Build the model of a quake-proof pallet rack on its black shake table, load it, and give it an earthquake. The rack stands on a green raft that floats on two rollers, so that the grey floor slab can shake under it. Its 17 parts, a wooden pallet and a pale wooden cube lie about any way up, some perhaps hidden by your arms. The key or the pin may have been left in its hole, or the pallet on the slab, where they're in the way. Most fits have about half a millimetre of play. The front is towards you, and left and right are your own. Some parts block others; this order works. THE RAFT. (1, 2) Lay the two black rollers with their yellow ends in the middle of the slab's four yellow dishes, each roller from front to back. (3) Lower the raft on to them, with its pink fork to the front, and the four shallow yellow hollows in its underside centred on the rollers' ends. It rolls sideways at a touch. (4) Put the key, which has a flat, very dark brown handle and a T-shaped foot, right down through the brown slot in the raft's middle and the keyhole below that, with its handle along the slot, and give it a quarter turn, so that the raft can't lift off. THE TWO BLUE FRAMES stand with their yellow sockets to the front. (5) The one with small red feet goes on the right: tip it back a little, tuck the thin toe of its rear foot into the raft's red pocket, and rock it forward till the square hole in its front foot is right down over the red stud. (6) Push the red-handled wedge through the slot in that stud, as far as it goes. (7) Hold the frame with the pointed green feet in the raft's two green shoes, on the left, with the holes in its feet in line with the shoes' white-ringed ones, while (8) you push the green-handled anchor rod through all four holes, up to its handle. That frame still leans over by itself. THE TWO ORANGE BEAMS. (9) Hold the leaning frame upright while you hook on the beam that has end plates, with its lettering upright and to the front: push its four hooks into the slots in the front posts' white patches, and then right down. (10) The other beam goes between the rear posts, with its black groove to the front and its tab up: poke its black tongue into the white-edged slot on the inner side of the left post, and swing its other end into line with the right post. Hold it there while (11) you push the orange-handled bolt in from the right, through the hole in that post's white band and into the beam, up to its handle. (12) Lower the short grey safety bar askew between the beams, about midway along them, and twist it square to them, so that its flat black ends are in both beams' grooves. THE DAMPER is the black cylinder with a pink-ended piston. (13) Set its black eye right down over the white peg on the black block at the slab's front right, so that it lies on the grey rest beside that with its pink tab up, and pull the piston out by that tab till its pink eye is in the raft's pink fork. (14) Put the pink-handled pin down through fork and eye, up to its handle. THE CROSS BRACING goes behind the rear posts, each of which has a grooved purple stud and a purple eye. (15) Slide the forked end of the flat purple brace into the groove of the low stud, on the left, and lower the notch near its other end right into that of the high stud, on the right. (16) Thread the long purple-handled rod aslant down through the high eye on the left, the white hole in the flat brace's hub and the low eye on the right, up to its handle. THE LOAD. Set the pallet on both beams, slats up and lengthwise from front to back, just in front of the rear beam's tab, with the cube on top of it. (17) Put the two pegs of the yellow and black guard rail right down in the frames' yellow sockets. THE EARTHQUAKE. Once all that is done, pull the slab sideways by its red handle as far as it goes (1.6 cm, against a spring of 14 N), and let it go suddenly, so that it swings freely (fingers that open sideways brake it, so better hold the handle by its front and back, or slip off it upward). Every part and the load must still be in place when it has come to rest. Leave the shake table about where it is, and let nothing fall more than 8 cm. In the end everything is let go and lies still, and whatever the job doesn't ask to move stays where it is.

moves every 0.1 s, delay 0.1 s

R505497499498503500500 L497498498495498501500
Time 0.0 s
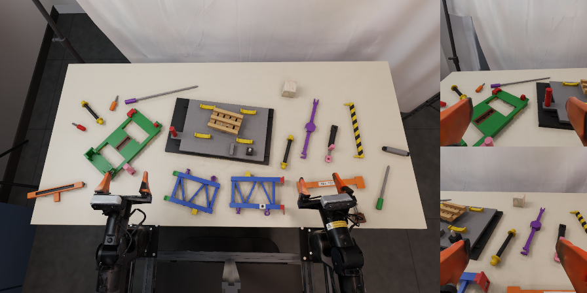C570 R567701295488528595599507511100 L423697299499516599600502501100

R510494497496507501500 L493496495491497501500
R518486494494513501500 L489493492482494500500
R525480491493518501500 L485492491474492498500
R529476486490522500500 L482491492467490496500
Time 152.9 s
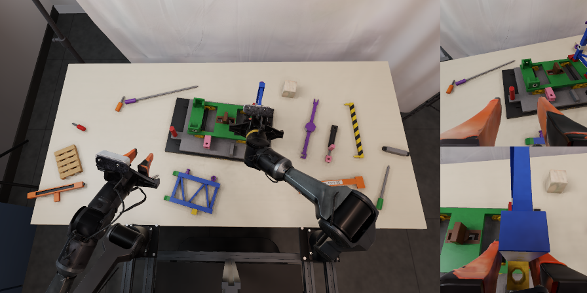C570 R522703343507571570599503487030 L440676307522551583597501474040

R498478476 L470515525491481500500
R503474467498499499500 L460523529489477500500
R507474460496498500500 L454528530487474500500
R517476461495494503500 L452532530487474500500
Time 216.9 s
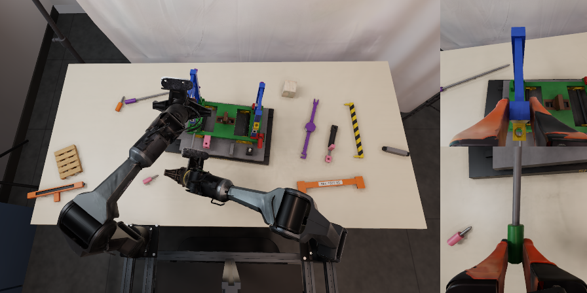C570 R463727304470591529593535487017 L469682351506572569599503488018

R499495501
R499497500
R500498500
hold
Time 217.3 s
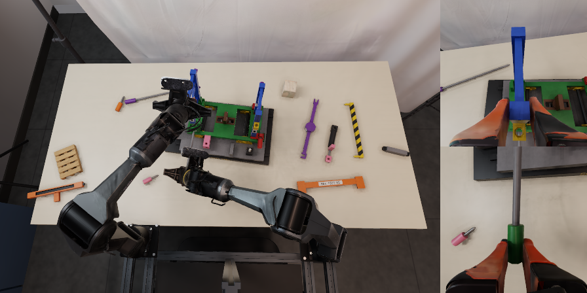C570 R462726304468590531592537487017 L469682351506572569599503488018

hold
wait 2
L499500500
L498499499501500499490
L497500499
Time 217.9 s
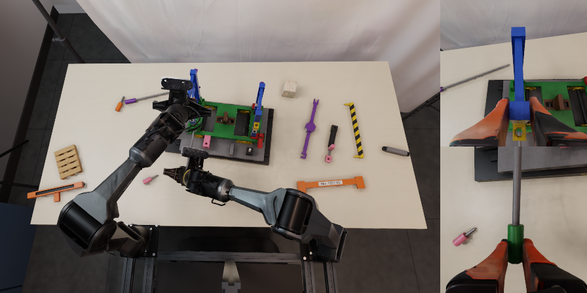C570 R462725304468590531592537487017 L469682351506573569599503488018

L497500500
L498501501
L498504501
L498502500
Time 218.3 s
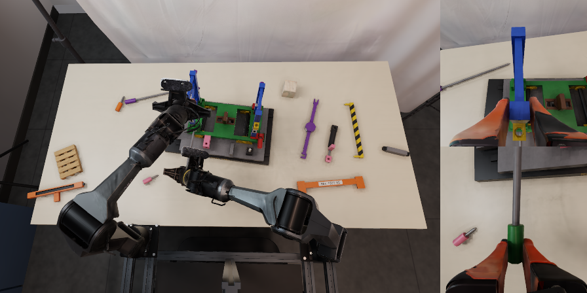C570 R462725304468590531592537487017 L469684351506573568599503488018

hold
L499498500
L499497500
L499497499
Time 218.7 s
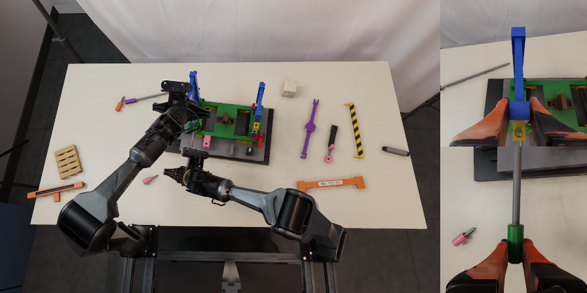C570 R463725304468590531592537487017 L468685351507572569599503488018

L499496499
L499497500
L500497500
hold
hold
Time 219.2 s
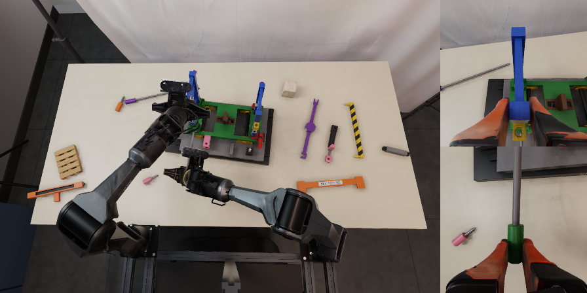C570 R463725304468590531592537487017 L468684351507572569599502488018

hold
L501503500
L501508500499500500490
L501512501
L501514501
L501515501
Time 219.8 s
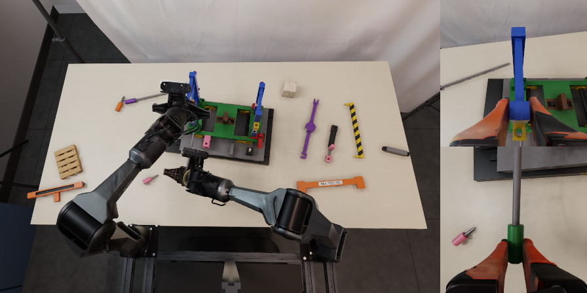C570 R463725304468590531592537487017 L468685351507572569599502488018

L501515501
L501512501
L501509500
L501507500
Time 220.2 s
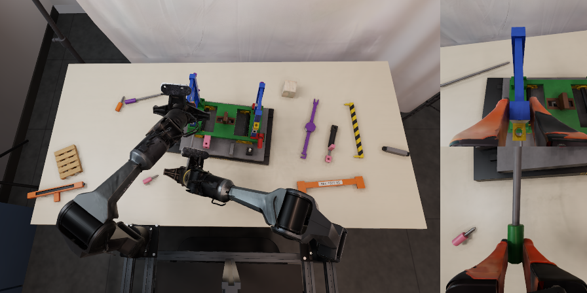C570 R463725304468590531592537487017 L468688351507572569599502488018

L501507501
L501507501
L501506501
L501506500
L501504500
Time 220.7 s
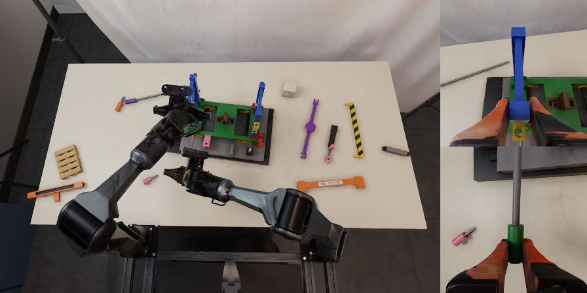C570 R463725304468590531592537487017 L468688351507572569599502488018

L500503500
hold
hold
hold
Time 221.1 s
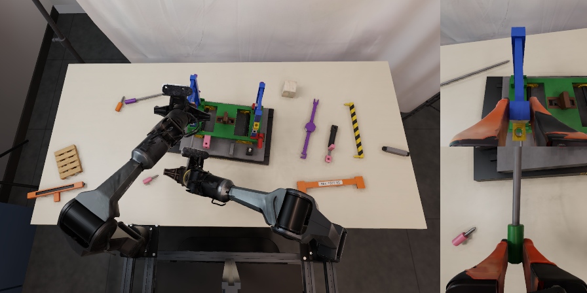C570 R463725304468590531592537487017 L468689351507572569599502488018

hold
R502500502
R504499504501501501490
R502499506
R499500508500502502490
R499500507
R499500506
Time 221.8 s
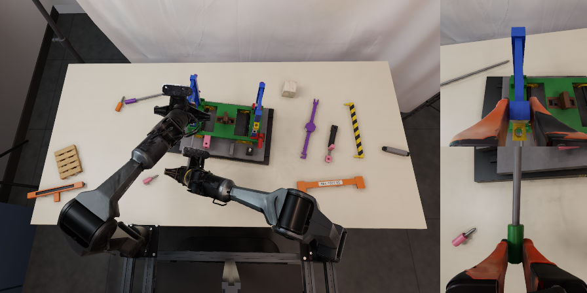C570 R463725304468589531592537488017 L468689351507572569599502488018

R499500504
R499501503
R499501503
R499501503
R499501503
R500501503
R500501503
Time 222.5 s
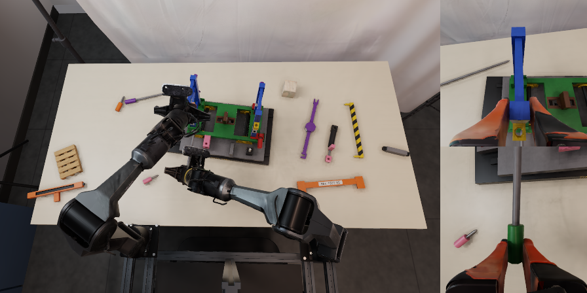C570 R463725305467589531591539487017 L468689351507572569599502488018

R500501503
R500501502
R501502502
R502502502
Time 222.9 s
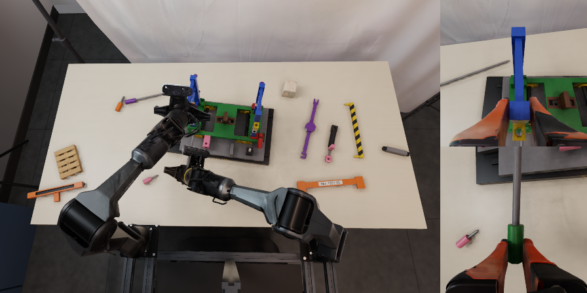C570 R462725305466589531591539486017 L468690351507572569599502488018

R502501502
R502501502
R501501502
R501501502
R501501502
hold
R499497498
R499497497
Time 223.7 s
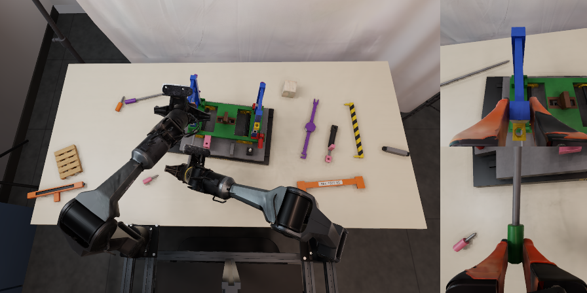C570 R463726306467589531591539485017 L468690351507572569599502488018

R499497497
R499498497
R499498497
R499498497
R500498499500499502490
R500498501500499503490
R500499504500499504490
R501499508500499504490
R500499507500499504490
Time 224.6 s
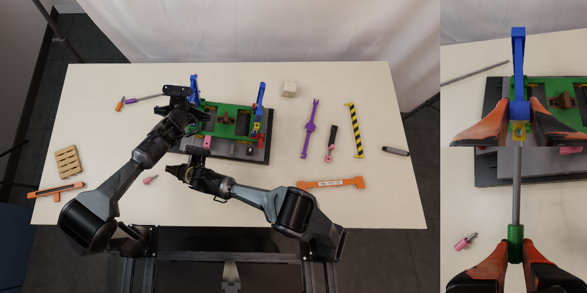C570 R463726307466589531591540486017 L468690351507572569599502488018

R501498508500500504490
R501498507500500504490
R501498506500500503490
R501498507500500504490
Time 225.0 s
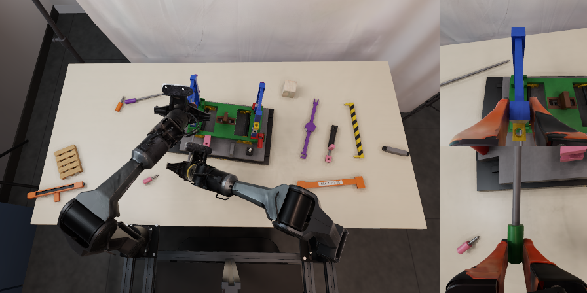C570 R463726309463588531590542487017 L468690351507572569599502488018

R502498509500500504490
R501498508500500504490
R501498508500500504490
R501498508500500504490
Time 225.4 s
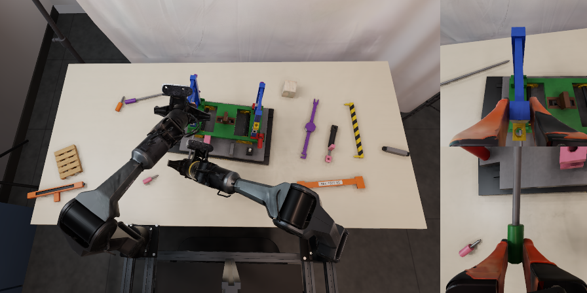C570 R463726311461587532588545487017 L468690351507572569599502488018

R502498509501500504490
R502498510501500505490
R502498510500501505490
R501498511500501505490
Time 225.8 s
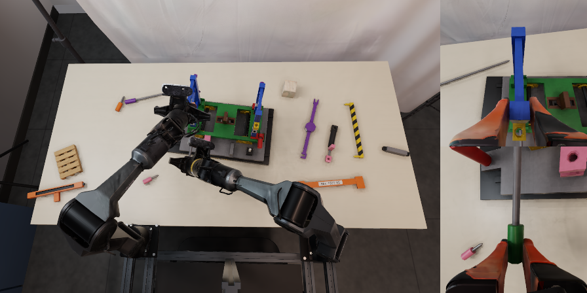C570 R464726313458585532587547487017 L468690351507572569599502488018

R501498511500501505490
R502499511501500505490
R502500511501500504490
R502501510501500504490
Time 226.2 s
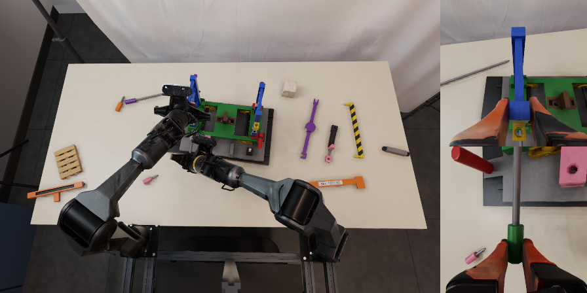C570 R464726316455583532585551487017 L468690351507572569599502488018

R502501510500501504490
R502502511500501504490
R502502509500501503490
R502504509500501503490
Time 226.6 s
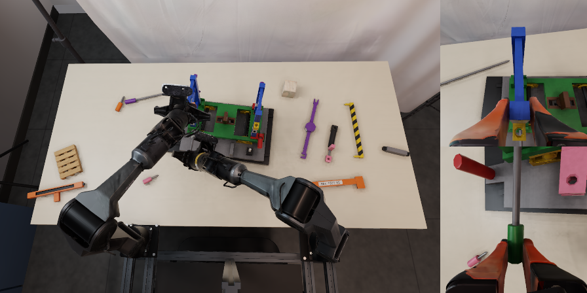C570 R465726318453582533584553487017 L468690351507572569599502488018

R503505510500501503490
R503506509
R503505509500501503490
R503505509500501503490
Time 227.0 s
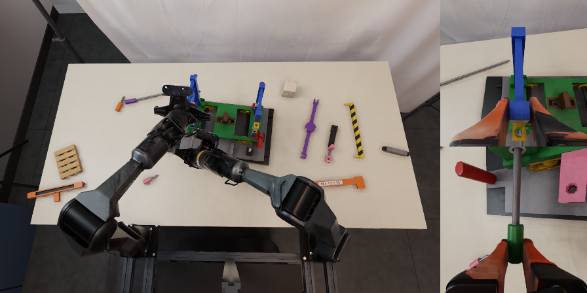C570 R465726320451581533583555487017 L468690351507572569599502488018

R503505511500501503490
R503505511500501504490
R503505511500501504490
R503505511500501504490
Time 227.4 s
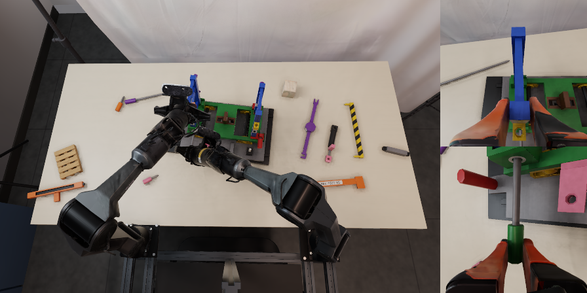C570 R465726323449579533581557488017 L468690351507572569599502488018

R503506510500501503490
R503506510501501503490
R503506510501501503490
R503506510501501503490
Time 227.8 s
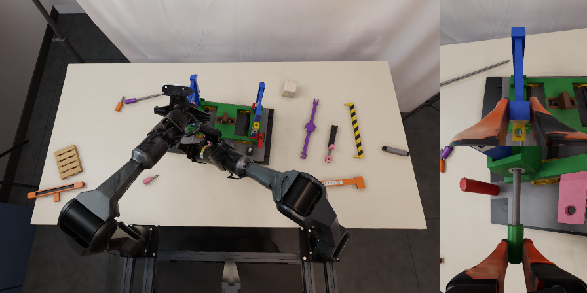C570 R466726325446577533579560488017 L468690351507572569599502488018

R503505509
R503505509500501502490
R503506509500502503490
R503506510501502503490
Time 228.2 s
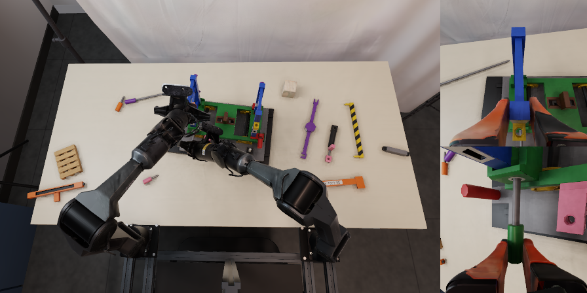C570 R466726327444576533578562489017 L468690351507572569599502488018

R503506510501502503490
R503506510
R503506509500501502490
R503506510
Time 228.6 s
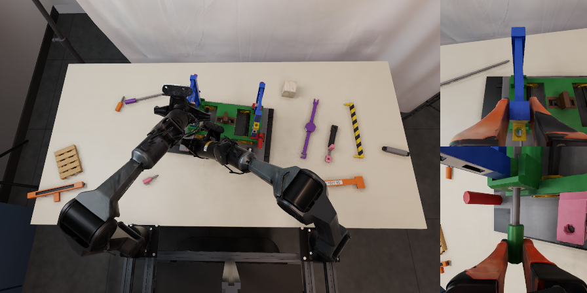C570 R466725329442574534576564488017 L468690351507572569599502488018

R503506510500502502490
R503506509501502502490
R503506510501502503490
R503506510501502503490
